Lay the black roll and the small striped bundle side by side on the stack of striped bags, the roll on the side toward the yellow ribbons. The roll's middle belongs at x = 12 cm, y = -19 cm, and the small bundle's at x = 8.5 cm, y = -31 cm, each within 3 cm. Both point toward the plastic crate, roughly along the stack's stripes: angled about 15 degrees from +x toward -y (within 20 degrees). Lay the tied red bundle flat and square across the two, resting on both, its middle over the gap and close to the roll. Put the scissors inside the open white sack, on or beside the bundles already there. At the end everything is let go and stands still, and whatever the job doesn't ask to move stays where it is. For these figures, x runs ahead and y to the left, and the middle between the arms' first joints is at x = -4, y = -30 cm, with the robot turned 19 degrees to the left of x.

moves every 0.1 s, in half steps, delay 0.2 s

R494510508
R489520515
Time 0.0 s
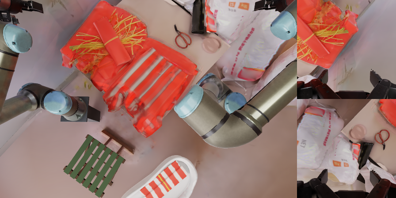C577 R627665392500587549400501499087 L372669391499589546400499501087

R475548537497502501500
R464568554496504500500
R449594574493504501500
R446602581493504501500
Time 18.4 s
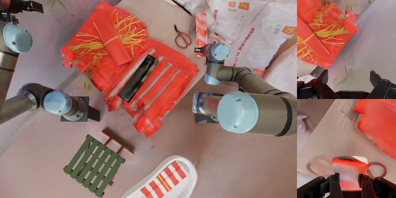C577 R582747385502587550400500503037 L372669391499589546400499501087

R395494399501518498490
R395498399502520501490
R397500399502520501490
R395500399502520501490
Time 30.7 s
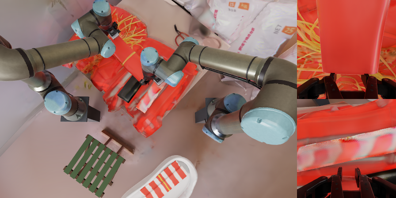C577 R505744332500600499428500431030 L439745402488598513428500431055

R571496446502484501500 L546500402499486497500
R571496446501486503500 L548500403499486497500
R570496447501486503500 L548500403499486497500
R570496447501486503500 L549500401500486500500
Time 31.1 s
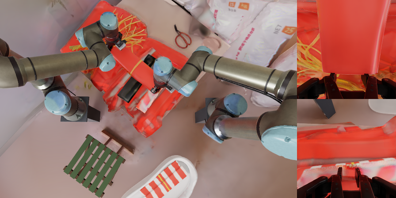C577 R518744322501600499434500425030 L447745385486598512434500424055

R564498453502486501500 L545502410498488499500
R556500456502488501500 L541504420498488499500
R536514472502492501500 L530514445499492497500
R520524483 L520524463
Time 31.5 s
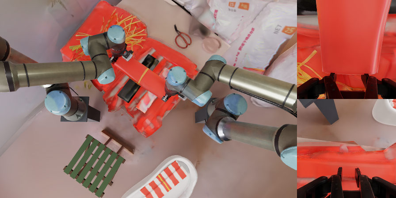C577 R532744312501600499441500419030 L455746369485598511441500419055

R503526497 L511528485
R500522500 L507526490
R497510503 L504514495
R497502503 L504506495
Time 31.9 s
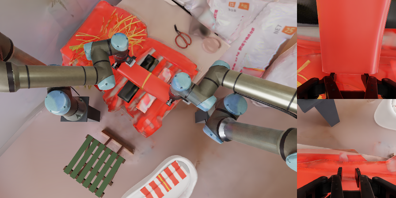C577 R536748308501600500443500418030 L458750363485598510444500417055

R497498503 L506500496
R497498503 L506500496
R497498503 L506498496
R497496503 L506498496
R496496505 L506498496
R497496503 L505498498
R497496503 L505498498
R497496503 L505498498
R497498503 L506498496
R497498503 L506498496
R497496503 L505498498
R505496498 L497498503
R513496490 L490498509
R522486485 L481490514
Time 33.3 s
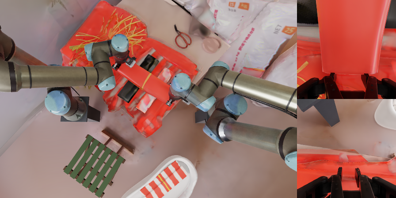C577 R536749308501600500443500418030 L458751363485598510444500417055

R524478484 L476484516
R518452493 L483454510
R511432505 L494430504499500497500
R510442537500502500500 L503402499492500488500
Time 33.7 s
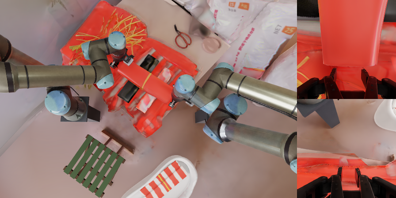C577 R539746306500600500443500418030 L455749365486599510443500418055

R514466563500504500500 L501392498487500479500
R520490600500508500500 L501384498481500472500
R522496622500510500500 L503382499480500472500
R525502639500512500500 L503392499481500472500
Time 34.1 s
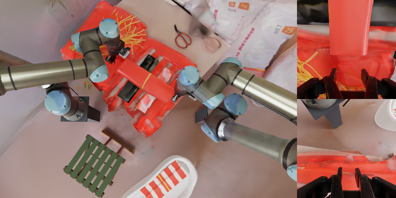C577 R542738314500600500442500419030 L454732365494600504443500418055

R526502642500512500500 L503400499484500476500
R526502642500512500500 L501430498490500483500
R525502644500512500500 L500452500492500488500
R525502644500512500500 L498480499496500494500
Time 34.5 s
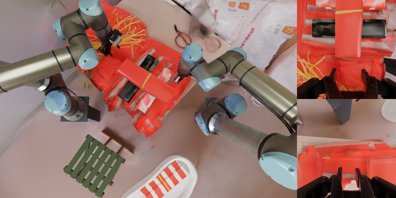C577 R546738339500600500436500423030 L455713365511599493443500417055

R525502644502512501500 L498490499
R526502642500512500500
R526504642500512500500
R525504644500512500500
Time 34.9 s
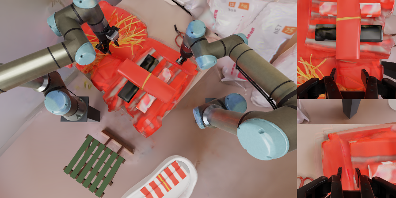C577 R551738365500600500430500428030 L455708365515598490443500417055

R525504644500512500500
R525502644500512500500
R526502642500512500500
R523518623500510500500
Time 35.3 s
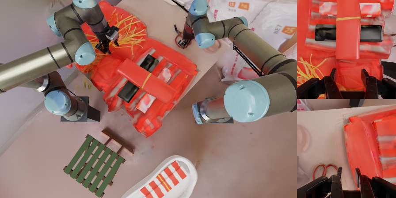C577 R556739392500600500425500434030 L455708365515598490443500417055

R521534609500508500500
R514562569
R507578544500504500500
R503570514
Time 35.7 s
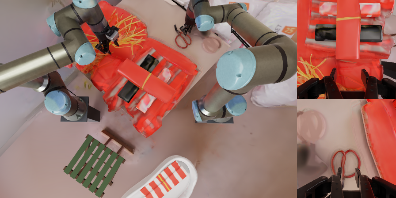C577 R560743414500600500421500439030 L455708365515598490444500417055

R502550505
R501522498
R501510498
hold
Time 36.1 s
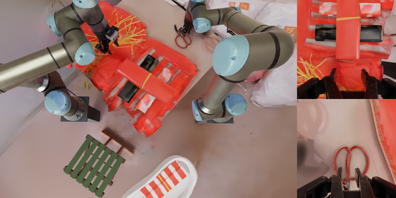C577 R560754417500600500420500440030 L455708365515598490444500417055

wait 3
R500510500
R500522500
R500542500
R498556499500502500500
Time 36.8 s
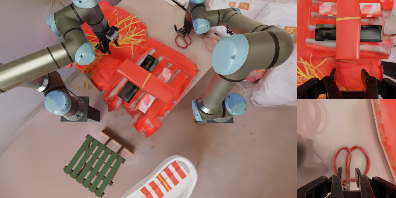C577 R560756417500600500420500440030 L455708365515598490444500417055

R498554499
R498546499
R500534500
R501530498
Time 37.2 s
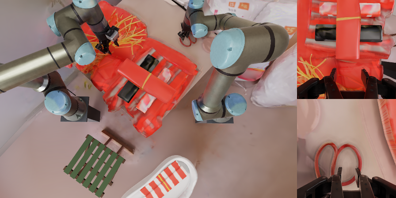C577 R560765417500600500420500441030 L455708365515598490444500417055

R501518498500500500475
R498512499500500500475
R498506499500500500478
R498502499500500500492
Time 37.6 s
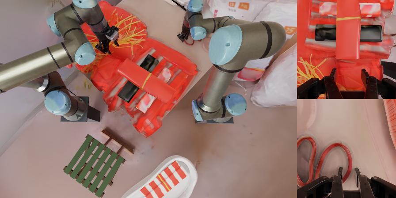C577 R561769417500600500420500441020 L455708365515598490444500417055

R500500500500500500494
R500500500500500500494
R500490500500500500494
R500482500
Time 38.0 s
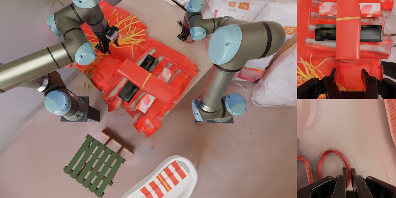C577 R560770417500600500420500441011 L455708365515598490444500417055

R500456500
R499438502
R499424502
R499426502
R499444502
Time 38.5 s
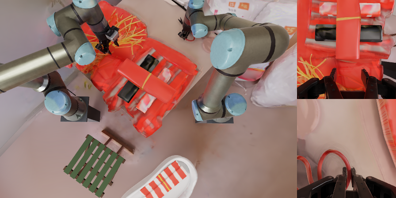C577 R560762417500600500420500441011 L455708365515598490444500417055

R499462502
R499482502
R499490502
R499496502
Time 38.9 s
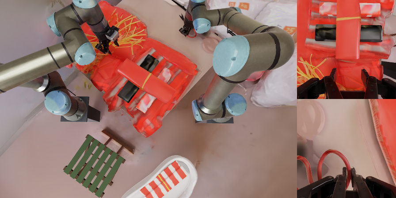C577 R560753417500600500420500441011 L455708365515598490444500417055

hold
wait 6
R495494491500498500489
R489486480
R473468451500492500490
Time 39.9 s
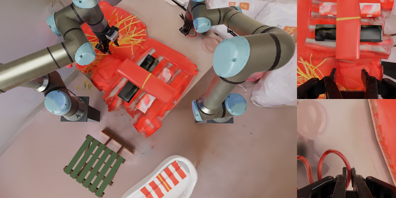C577 R560752417500600500420500441011 L455708365515598490444500417055

R462456431500486500490
R449442406500480500490
R444438393500478500490
R442442377500476500490
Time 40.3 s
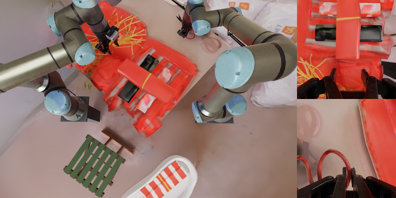C577 R555746408500600500423500436011 L455708365515598490444500417055

R443450373500474500490
R448466367500470500490
R452474364500470500490
R456488359498468499490
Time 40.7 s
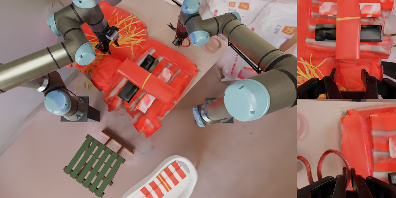C577 R544735386500600500434500425011 L455708365515598490444500417055

R458496360498468499490
R458502358498468499490
R461502357500468500490
R461502357500468500490
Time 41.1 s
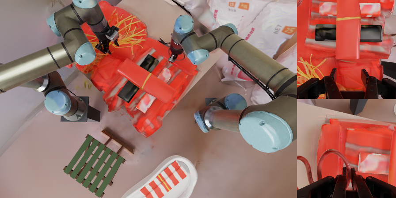C577 R536733360500600500451500413011 L455708365515598490444500417055

R461502357500468500490
R461502357500468500490
R461502357500468500490
R461502357500468500490
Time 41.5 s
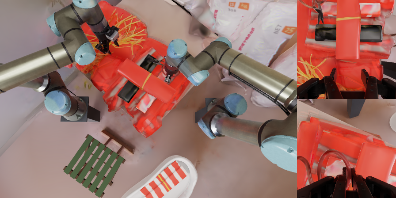C577 R528733334500600500470500405011 L455708365515598490444500417055

R461502357498468499490
R465504359498468499490
R465506359500468500490
R470512357500470500490
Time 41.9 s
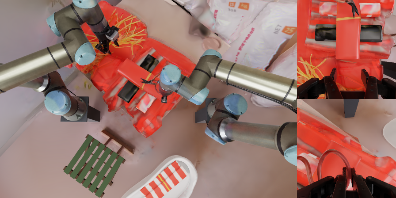C577 R521733308500600500490500400011 L455708365515598490444500417055

R475516356500470500490
R483524356500472500490
R490530356500472500490
R498538358500472500490
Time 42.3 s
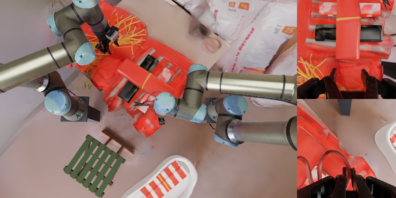C577 R516735281500600500510500400011 L455708365515598490444500417055

R503542360500472500490
R513550362500474500490
R518554366500476500490
R527560370500478500490
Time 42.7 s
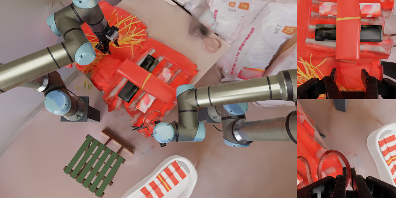C577 R516742255500600500528500404011 L455708365515598490444500417055

R531564372500480500490
R536568374500480500490
R536570374500480500490
R538570375500480500490
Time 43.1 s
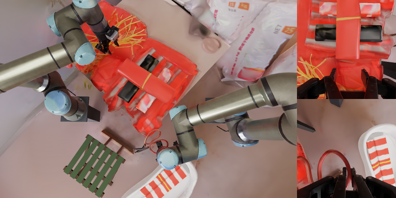C577 R521753230500600500541500409011 L455708365515598490444500417055

R536568374500480500490
R538568375501480498490
R538570375501480498490
R537576379500482500490
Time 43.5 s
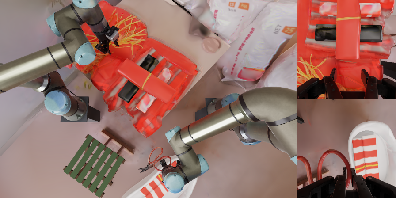C577 R528765207500600500552500415011 L455708365515598490444500417055

R535582382500482500490
R528590410500486500490
R522596433500488500490
R512598466
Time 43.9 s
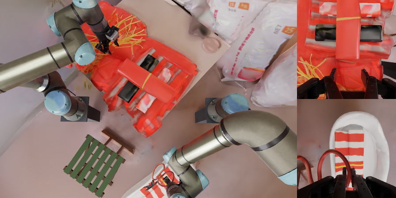C577 R534779185500600500562500422011 L455708365515598490444500417055

R507598479
R502576494
R501556498
R500526500
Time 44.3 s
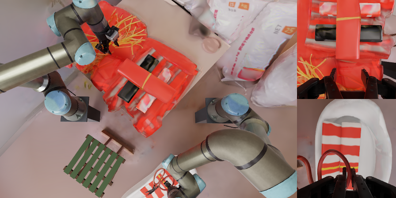C577 R536796178500600500565500424011 L455708365515598490444500417055

R500512500
hold
hold
hold
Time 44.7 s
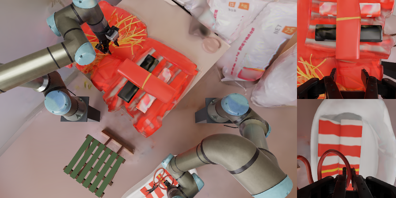C577 R536801178500600500565500424011 L455708365515598490444500417055

R508508492
R513514484502502501490
R530530461502506501490
R541540444500510500490
R544550443500510500490
R537552455500510500490
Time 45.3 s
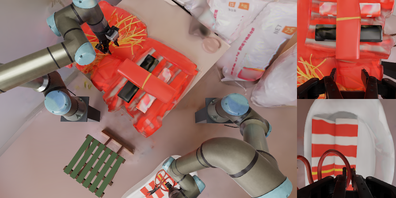C577 R540804173500600500563500423011 L455708365515598490444500417055

R522554475
R512554488
R503546497
R501538498
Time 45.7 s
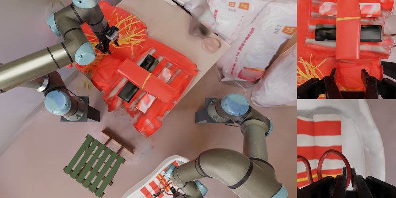C577 R546813166500600500559500419011 L455708365515598490444500417055

R500524500500500500519
R500516500500500500519
R500506500500500500519
R500504500501500498508
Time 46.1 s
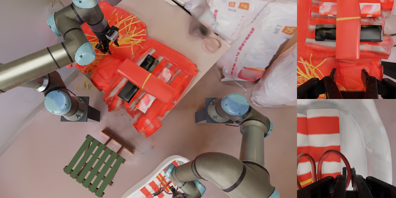C577 R546819165500600500559500419016 L455708365515598490444500417055

hold
hold
hold
hold
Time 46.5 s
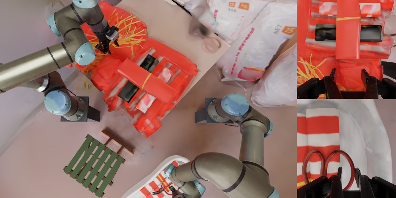C577 R546819165500600500559500419030 L455708365515598490444500417055

hold
R503488499
R506476496
R504446495
R504426495
R502396496
R502380496
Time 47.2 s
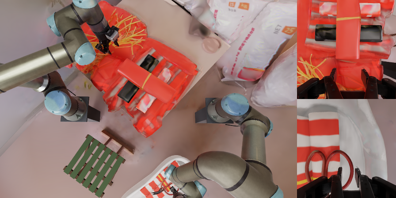C577 R547814165500600501559500419030 L455708365515598490444500417055

R499378497
R501390498
R501422498
R501446498
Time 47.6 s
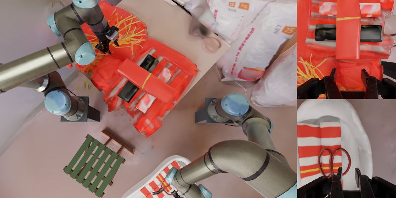C577 R547794165501600501559500419030 L455708365515598490444500417055

R499476497
R499488497
R499496497
hold
